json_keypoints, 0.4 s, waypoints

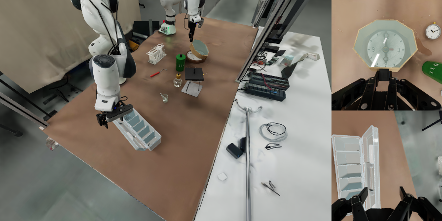R 438 -962 248, -8 -24 -97, -29 -92 26, 80. L 427 146 182, 9 1 -100, 12 -99 0, 27. Camera 852 -1125 857, -29 49 -82, 88 48 -2
{"right": {"points": [447.0, -933.0, 364.1, 452.0, -916.0, 235.2, 423.3, -1008.8, 261.0]}, "left": {"points": [415.8, 144.9, 301.3, 430.0, 122.7, 182.0, 424.2, 169.1, 181.8]}}

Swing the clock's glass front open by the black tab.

{"right": {"points": [447.1, -933.8, 364.3, 451.5, -916.4, 235.6, 423.5, -1008.6, 260.7]}, "left": {"points": [462.5, 150.9, 346.2, 476.0, 142.2, 226.8, 473.5, 162.3, 226.8]}}
